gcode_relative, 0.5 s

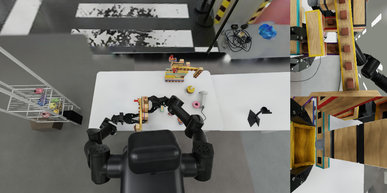R 453 41 56, 0 80 -59, 100 0 0, 95. L 324 19 141, 0 -100 0, -100 0 -1, 31. Camera 47 22 1337, 37 0 -93, -2 -100 -1

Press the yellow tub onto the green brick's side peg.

T1 G91 G1 X-0.8 Y-1.5 Z-7.8 A-0.2 B0.1 C0.0 S54.5
T2 G91 G1 X0.0 Y0.0 Z0.0 A0.0 B0.0 C0.0 S0.0
